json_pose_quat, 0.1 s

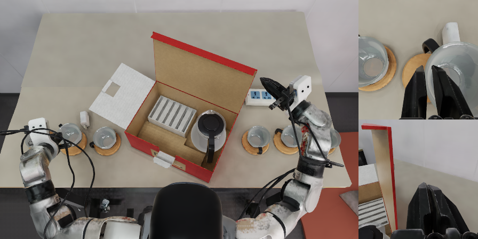R 407 -191 281, 73 68 -3, 68 -73 -1, 0. L 289 419 100, 70 13 -71, 24 -97 6, 8. Camera -6 5 876, 43 4 -90, 6 -100 -1
{"right": {"position": [0.407, -0.191, 0.281], "rotation": [0.258, -0.669, -0.261, -0.646], "gripper": 0.000}, "left": {"position": [0.289, 0.419, 0.100], "rotation": [0.020, -0.915, -0.122, -0.383], "gripper": 0.008}}

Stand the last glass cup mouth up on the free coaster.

{"right": {"position": [0.407, -0.192, 0.281], "rotation": [0.259, -0.669, -0.262, -0.645]}, "left": {"position": [0.288, 0.430, 0.087], "rotation": [0.045, -0.918, -0.139, -0.369], "gripper": 0.000}}
